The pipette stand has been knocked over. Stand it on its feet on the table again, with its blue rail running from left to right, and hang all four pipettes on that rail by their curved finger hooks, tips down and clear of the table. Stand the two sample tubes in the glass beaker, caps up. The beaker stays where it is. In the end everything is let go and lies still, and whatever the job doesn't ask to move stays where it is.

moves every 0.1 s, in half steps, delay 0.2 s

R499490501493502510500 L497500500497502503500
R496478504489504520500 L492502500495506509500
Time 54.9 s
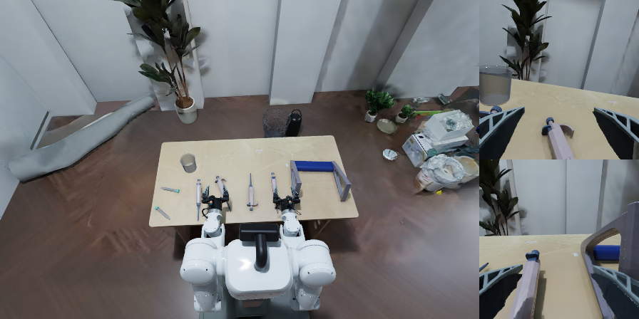C557 R559825414498513599600502502079e563798273 L462817414499509600599483502079e464798271

R492452509480506522490 L482500502489512517500
R490438510470506521490 L475502501484516523500
R491414516472508518488 L470498503484520526493
R492416517471508517492 L469498504483520528493
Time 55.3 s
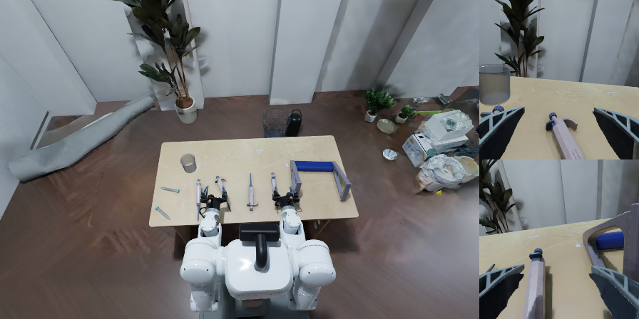C557 R557822414498528596599515498072e559799275 L461819414505516599600491497079e459798271

R495424523472508515493 L468498505483520528493
R502450518488506508500e484504553 L482494505491512516500e458494513
R503474511e515504516 L490492505500502506500e487498505
R502480510489502503500 L489500500492508512500
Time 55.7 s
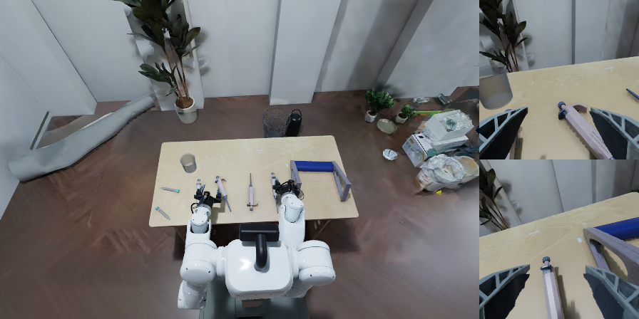C557 R556809417499548588596525488061e551800286 L455820414514530594598507483071e446796273

R502476515482504505500 L477504501484516523500
R507466522489504506500 L468496505484520529500
R511480518489502503500 L469496507483520528494
R512486517487500499500e594498552 L468498505483520528494
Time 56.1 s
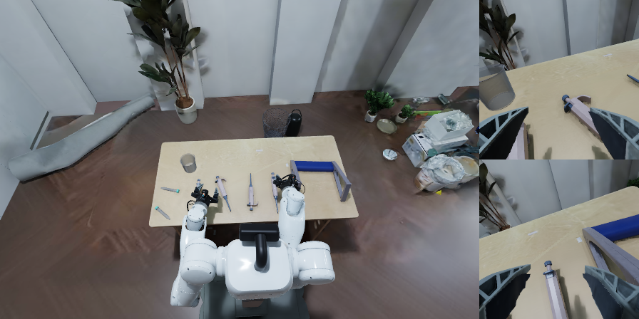C557 R556805419499555583595527483060e552800294 L452821414518540590595516474070e438795276

R520490529486500498500 L468496505484520529494
R528498537483502498500 L469500504481520529500
R540506545484500494500 L470502505481520529495
R543514548486496492500e573466562 L468500505483520528500
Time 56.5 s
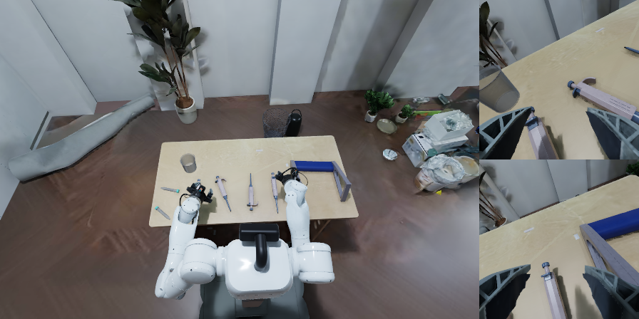C557 R559804423499565576594527479060e569799306 L446821414522555581586529457063e424789283

R548522545484494491495e577460558 L469502504481520526495
R550522546485494489495 L468500505483520528500
R548526545484490488500 L466500507483520528495
R544528544483486489500e576434557 L465502506481520529500
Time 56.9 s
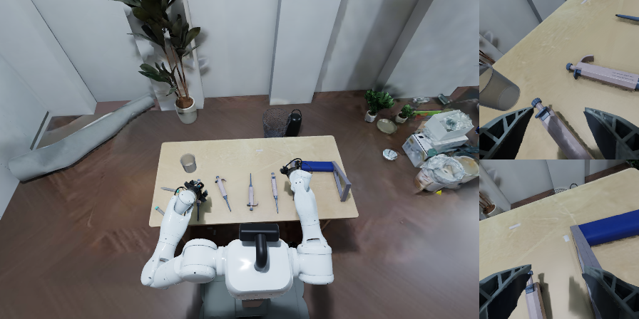C557 R568808432500573568596520479057e583792318 L441822414521570568571537440057e412780292

R545536536478486485500e576422557 L465500506481520529495
R542544531477486484500 L468498505483518528500
R531538523480482484500 L466498507483518528495
R523530513484480485500e540426540 L466498507483520528500
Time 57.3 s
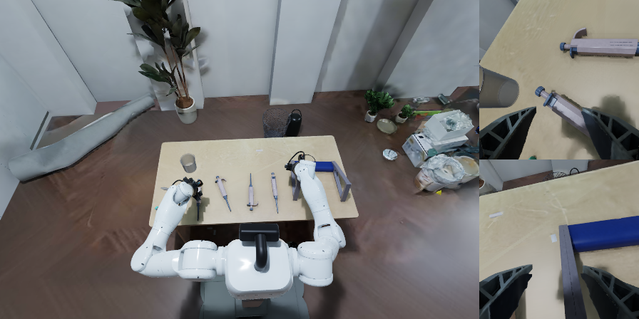C557 R576815439499582557599510487056e596779329 L435824414515582554553540425051e404770303

R516514506493488490500 L466496510483520528500
R510502504500498494500 L468498508483518528500
L469496507484520526500
Re519472506 L470496505483520525500
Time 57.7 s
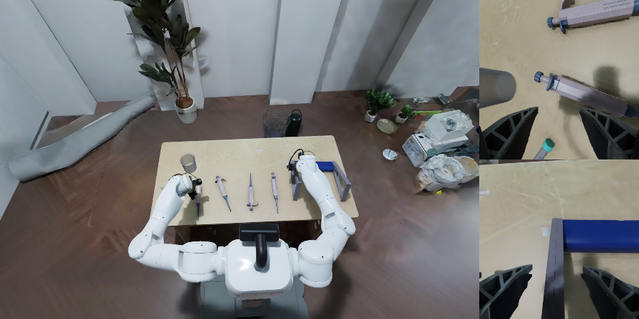C557 R579821442500587549600502497056e602768336 L428825414505591540534537413048e402763312

Re523466508 L469498507481518526500
R507496501 L473500508483520525500
L475500509483520525500
L472500507481518526500
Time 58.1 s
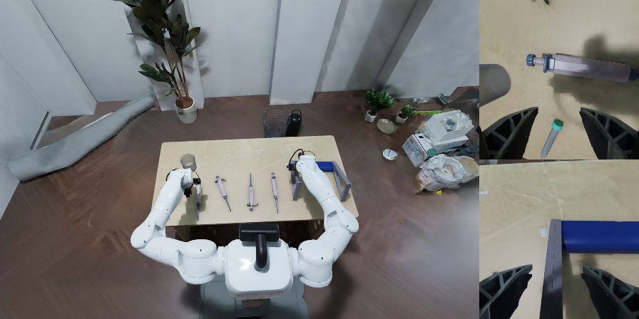C557 R580820442501587550600500497056e605765337 L421825414491596527514528405048e404760321

R500504497e519466506 L475498507483520525500e513476542
Re520460508 L476500505484518523500e510474536
R508498500 L482496505491510516500
L487498505493510513500
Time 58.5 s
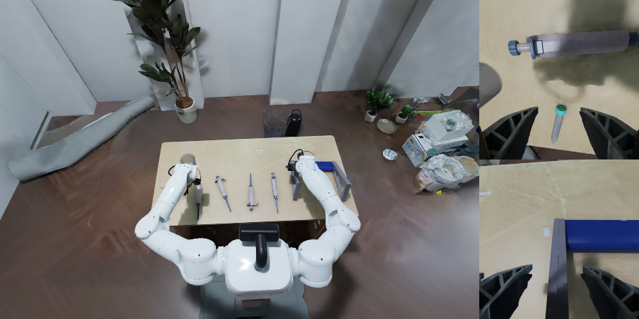C557 R579821442500587549600502497056e606763337 L416826414477596517495516401048e407758329

L485500502491510513500
Re512470508 L487502502489510515500e508482524
Re512468508 L487500505491508513500e507478522
R507498501 L485496505492510512500
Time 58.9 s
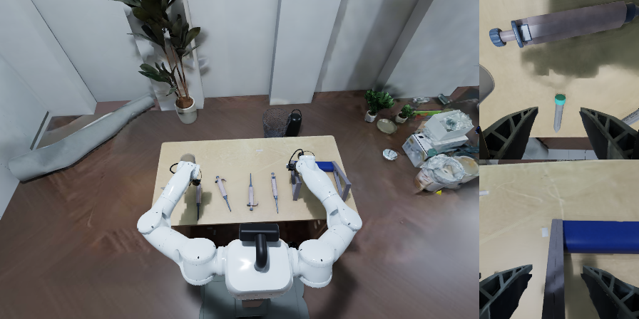C557 R579821442500587549600501497056e607760337 L412827414468594512487508401048e408756333

L486496503492510512500
L493500502495506509500
Re504484504
Re504484504
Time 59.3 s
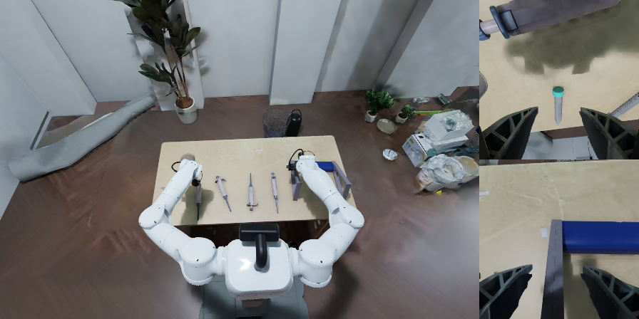C557 R579821442501587550600501497056e608757338 L409827415461592509480501402048e410753336

hold
hold
hold
R500506508 L496506502
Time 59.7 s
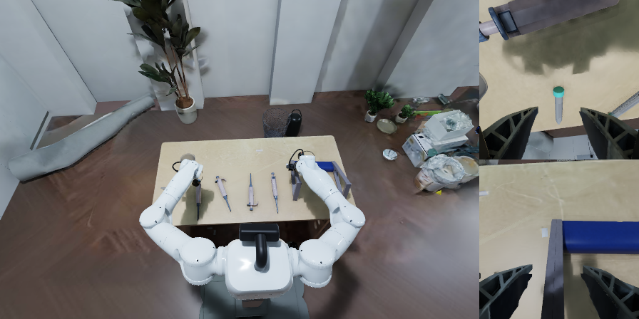C557 R579821442501587550600501497056e609756339 L409827415460591508479500402048e410753336

R498512517 L493514502
R495520523 L486532503500498500494
R495526526 L479548502500498500494
R500530524e477492525 L476556500e507504507
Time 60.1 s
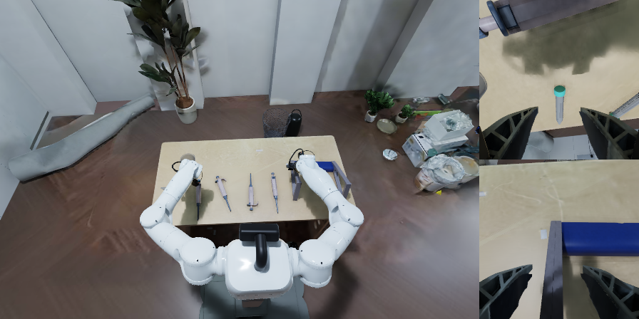C557 R579822444501587550600501497056e607756340 L408828416460591509479500402046e410754337

R500530524e477490525 L476556500e509502508
R502528521 L476546502
R501526517 L480540504
R500522511 L487534499
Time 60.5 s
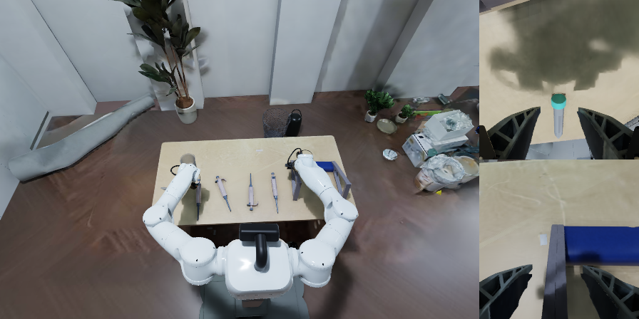C557 R579828449500587550600501497056e603756344 L404839417460591509480500402042e412755338

R500516508 L493526496
R500508506500500500460 L497514497500500500460
R500502503500500500460 L500506497500500500460
R499498501500500500460 L501504499500500500473
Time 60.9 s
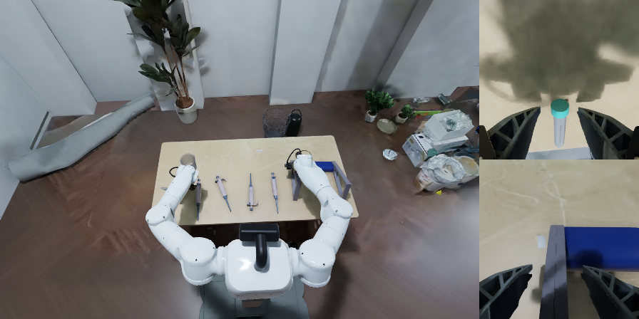C557 R579832451501587549600501497049e599756346 L401844417459591509480500402035e414757339

R499498501500500500476 L501504499500500500480
R499498501501500499476 L501502499500500500480
R499500501500500500476 L501502499500500500480
R497490500501500499490 L500488500
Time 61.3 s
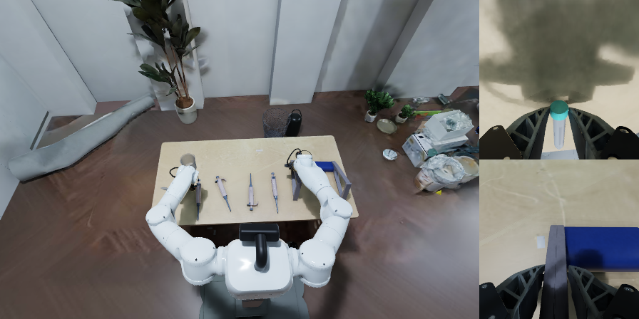C557 R579832451501587549600501496025e599756347 L401844417459591509480500402021e414757339

R499480499503500500490 L500476500
R499454501508500500490 L499442501
R503432506514500499490 L497414503
R502452507510500501490e525478491 L499430507
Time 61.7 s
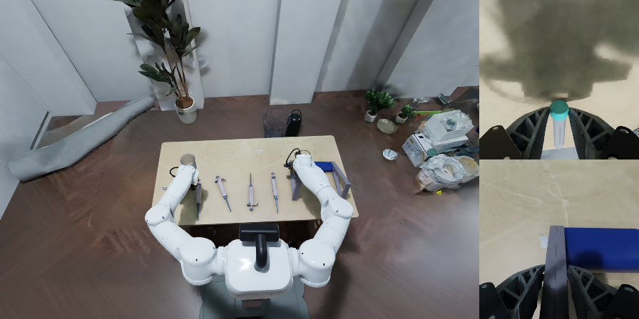C557 R578830451500587550600501497025e600756346 L401841416459591508480499402021e413756338

R499480504e510482501 L500462506e489470500
R506494503 L500482500e493474505
R504492504 L494478503
R504492504 L497478506
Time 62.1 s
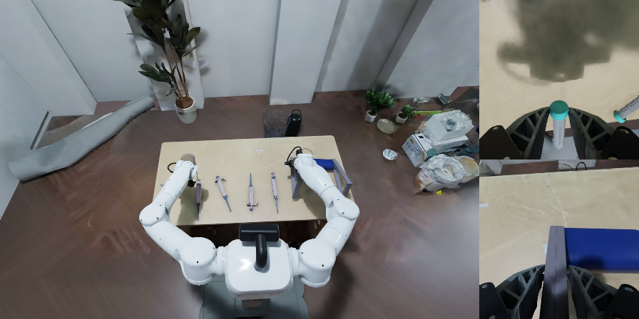C557 R578824451500584554600502497025e604753344 L402831416460591508480500402021e410751337

R504492504 L500480503
R504494504 L499488501
R503496503 L499494501
Le499490501
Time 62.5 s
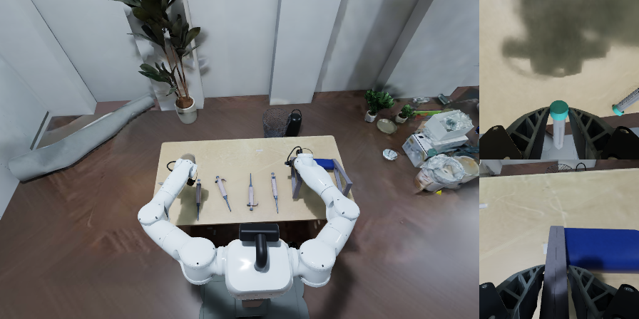C557 R578823451500584554600502497025e604753344 L401828417459591509480500402020e409748338

hold
L496494502
hold
hold
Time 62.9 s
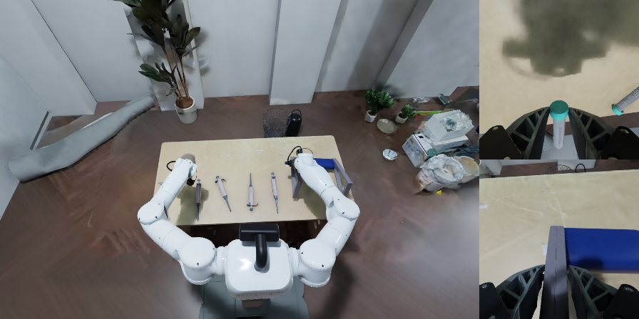C557 R578823451500584554600502497025e604753344 L401827417459591508480500402020e409748338

hold
R494476519511498500490 L502494504501496496490
R486452536524498500490 L505490510504492493490
R485464525518498501490 L500490508504494496490
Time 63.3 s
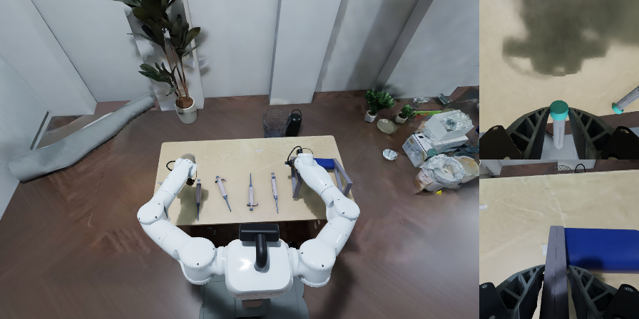C557 R578822452501583556600501497025e604753344 L401827417460591508480500402020e409747338

R483466525516498501490 L506482514508488491490
R483456536524498500490 L511472524512480484490
R483464528518496501490 L505474521509486487490e499480504
R480464528517496502490 L507472522511484485490e497478503
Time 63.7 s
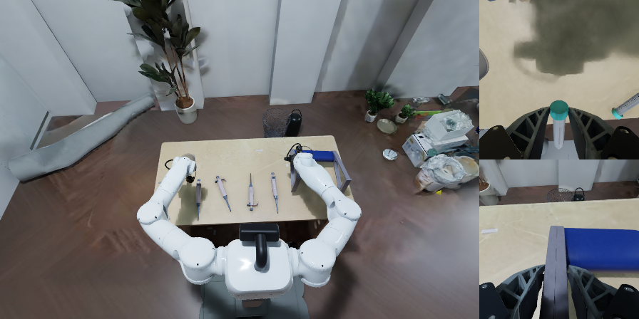C557 R576814459501573568600501498025e605752344 L403824419465593509488505401020e409746338

R482452540526498502490 L505464527515478484490
R473444546531496502490 L507456534518474481490
R466446545530496500490 L510458534518474478490
R465452538528496502490 L510458534518474478490
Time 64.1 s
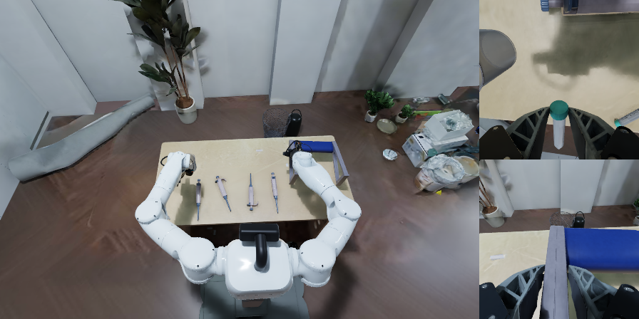C557 R574804466499560580600502499025e605752344 L405818424475596514503515401020e408743338

R465456535528496502490 L508460532518474478490
R463468528527496500490e479522505 L510460534518474478490
R457482520524496500490e476526505 L508462532515474478490e499486501
R451490515521498503490 L510466534515474478490e499488501
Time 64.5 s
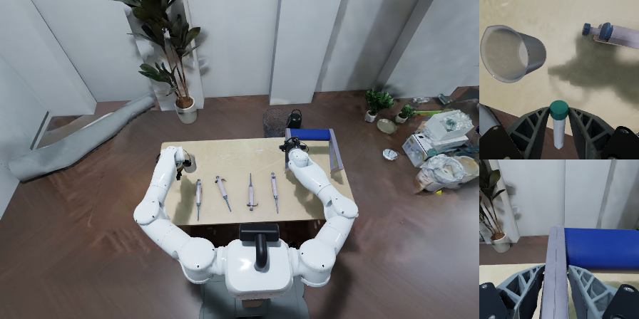C557 R568793475497541591600502502025e602753346 L408810431487597522525525406020e408742338

R451492512521498501490 L507466534516474480490
R446498505521496501490 L511470532518474478490
R445506501521496501490 L510474531518474478490
R442510498520498499490 L510480528515474478490
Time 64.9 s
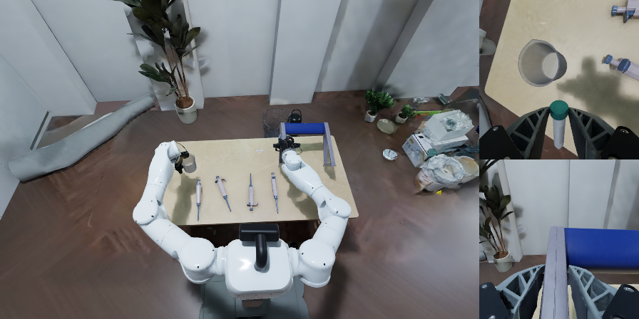C557 R558788479496524597600502504025e597757347 L410802438498595532547530417020e408741338

R439512495518498501490 L511480529515474478490
R437512494518496501490 L511482529515474478490
R439514495518496501490 L515486531515476478490
R440514497518498501490 L515490531516476477490
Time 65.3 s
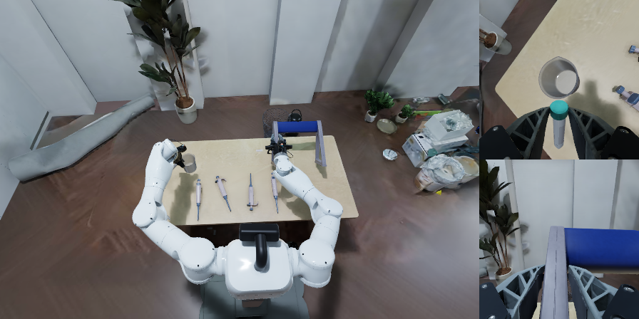C557 R547787479495508600600502505025e590762349 L412797444505590544567530432020e407743337

R440514494520498499490 L515490531516476477490
R440514494520498499490e439530501 L515492528515476478490
R445516495517498499490e438528500 L518494528513476480490
R467514497507498501490 L515500516509486487490
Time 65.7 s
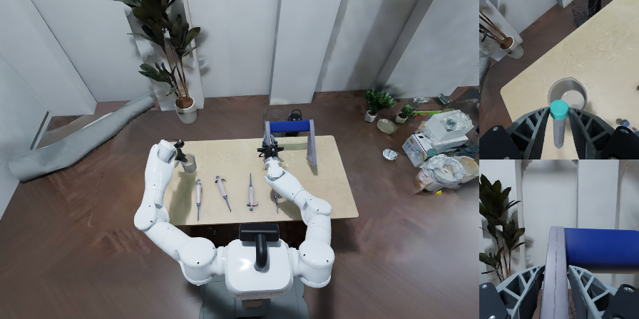C557 R536788478493492599600501507025e580766350 L414793451509582556583525450020e408748337

R473514497506498500490 L516498518511486485490
R474512498510498501490 L512494522511482483490
R472516495506498500490 L515500516508488486490
R481518496 L512500514508488488490
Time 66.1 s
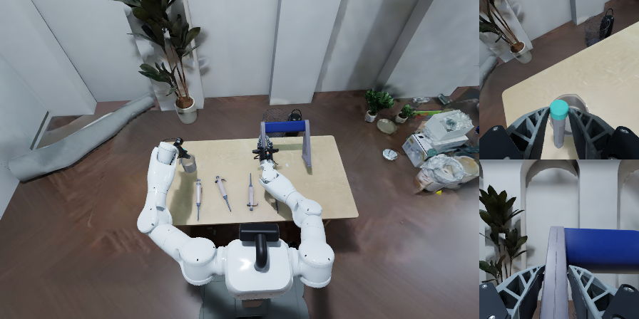C557 R530789478493483598600501507025e571769351 L416791456510576565591519464020e410753336

R489514498501498499490 L509498514508488488490
R490514496 L512500514505490488490e507510501
R487514496501498499490 L510500512505490488490e506508503
R489512498 L506500508504494496490
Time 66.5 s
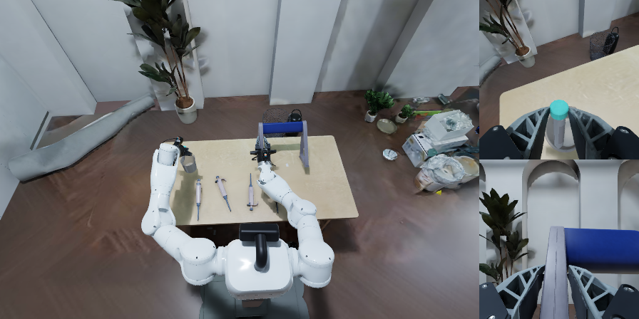C557 R527791478493481598600501507025e566770351 L417790459510571570596513473020e412758336

R490514496 L507500510504494493490
R491514497 L510498512505490491490
R491514497 L509500508504492493490
R491510497 L509504503e497498497
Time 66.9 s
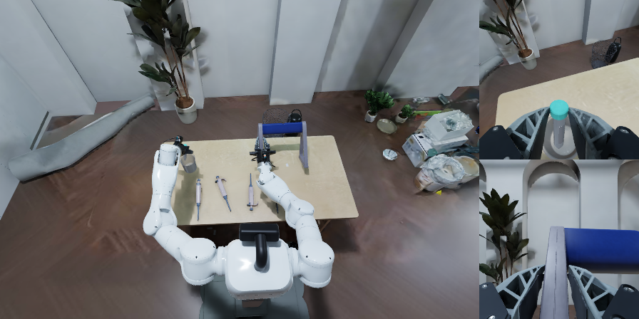C557 R527793478493480598600501507025e564770351 L418789462509568573598509480020e413759337

R493506496 L504502501e494494497
R493506496
R493506496
R494506497
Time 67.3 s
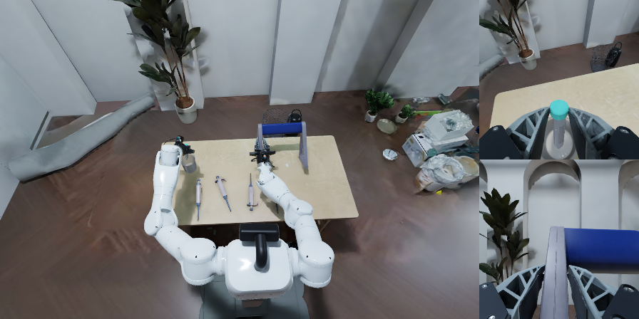C557 R526793478493480598600500507025e563770351 L419790462509567574598506482020e414760337

R494506497
R497506497
R497504497
hold
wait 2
